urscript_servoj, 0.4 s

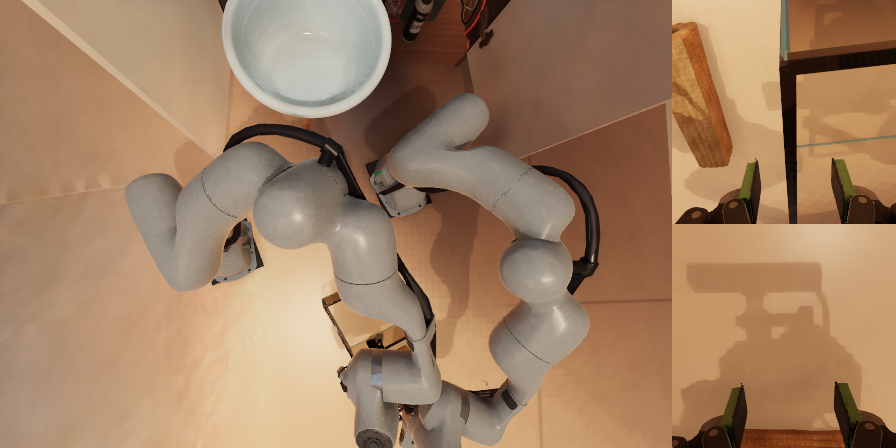R joints 20 -62 127 -87 54 119 -54, -651 -67 24, 1 -2 -100, -13 99 -2, 66. L joints 97 -57 103 -117 83 107 68, -490 -49 106, 4 -32 -94, 100 10 1, 55. Camera -109 41 962, 1 -10 -100, -35 -93 9
servoj([0.3411, -1.0776, 2.2153, -1.5135, 0.9462, 2.0737, -0.9447]) # right
rq_move(64) # right
servoj([1.6868, -0.9903, 1.8045, -2.0430, 1.4552, 1.8747, 1.1867]) # left
rq_move(95) # left

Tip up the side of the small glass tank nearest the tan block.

servoj([0.3395, -1.0980, 2.2188, -1.5214, 0.9598, 2.1049, -0.9205]) # right
rq_move(63) # right
servoj([1.6947, -0.9832, 1.7984, -2.0485, 1.4632, 1.8761, 1.1794]) # left
rq_move(96) # left
